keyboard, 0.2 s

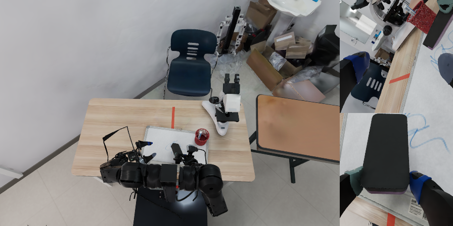R 57 1217 375, -45 68 58, 86 51 7, 49. L -101 1159 396, 94 -4 33, 21 83 -52, 79. Camera 1316, 0 87 49, 100 0 0

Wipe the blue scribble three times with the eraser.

R> a15 r19 w2 k10 j10 x43 L> d1
